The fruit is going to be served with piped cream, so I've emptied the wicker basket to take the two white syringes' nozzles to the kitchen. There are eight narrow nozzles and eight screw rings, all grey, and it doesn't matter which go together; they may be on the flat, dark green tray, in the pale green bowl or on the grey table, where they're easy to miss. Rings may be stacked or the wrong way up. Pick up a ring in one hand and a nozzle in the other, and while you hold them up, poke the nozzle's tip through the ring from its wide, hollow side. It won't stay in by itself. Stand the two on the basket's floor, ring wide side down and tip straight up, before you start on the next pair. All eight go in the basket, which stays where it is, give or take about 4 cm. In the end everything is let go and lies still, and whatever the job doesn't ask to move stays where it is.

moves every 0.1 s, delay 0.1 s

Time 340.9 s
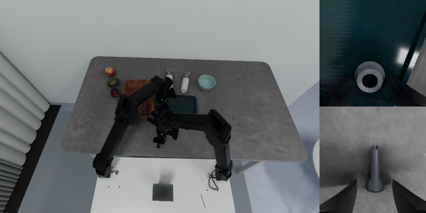C557 R500738346483598503477499403035 L509736398514599503522500402040

R500500500500500500473 L500500501500500500467
R500500500500500500481 L500500501500500500469
R500500500500500500481 L500500501500500500469
R500500500500500500481 L499500500500500500469
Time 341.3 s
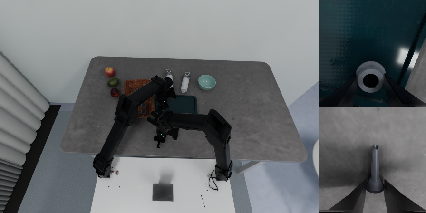C557 R500738346483598503477499403021 L509736398514599503522500402031

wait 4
R500498500
R500496500
R501487502502492503490
R502478504504485505490
R502478506508471509490
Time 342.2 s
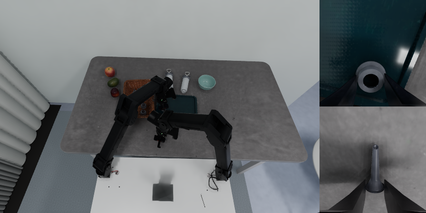C557 R500735347481598504482500402021 L508736398514599503522500403031

R503483508511461511490
R501487510516455512490 L500498500
R498487512519453514490 L500496500
R497487512523453513490 L499488499
